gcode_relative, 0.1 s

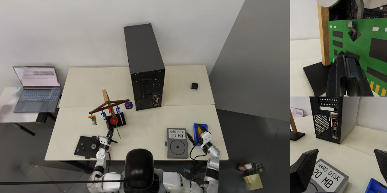R 280 -296 186, 85 52 -8, 52 -85 4, 81. L 331 202 92, 93 -31 17, -32 -95 0, 0. Camera -83 -37 1147, 53 2 -85, -1 -100 -3

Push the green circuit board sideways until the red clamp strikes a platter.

T1 G91 G1 X0.0 Y0.0 Z0.0 A0.0 B0.0 C0.0 S81.5
